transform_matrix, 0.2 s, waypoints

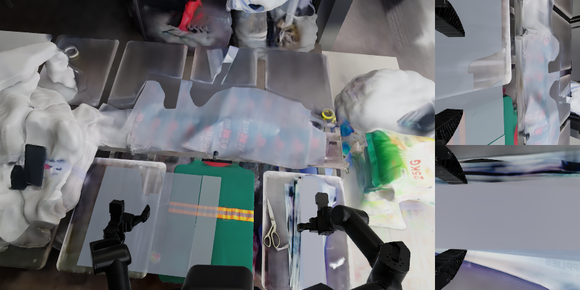R 351 -446 18, 6 -1 -100, -12 -99 1, 96. L 470 342 127, 77 -20 -60, -22 -97 3, 105. Camera 39 8 1425, 48 -2 -88, -3 -100 1
right matrix: 0.991 -0.120 0.056 0.351 -0.119 -0.993 -0.014 -0.446 0.057 0.007 -0.998 0.018; gripper: 0.096
left matrix: 0.593 -0.224 0.773 0.470 -0.109 -0.974 -0.198 0.342 0.798 0.033 -0.602 0.127; gripper: 0.105

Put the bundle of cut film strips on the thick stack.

right matrix: 0.991 -0.121 0.056 0.352 -0.121 -0.993 -0.009 -0.447 0.057 0.002 -0.998 0.012; gripper: 0.085
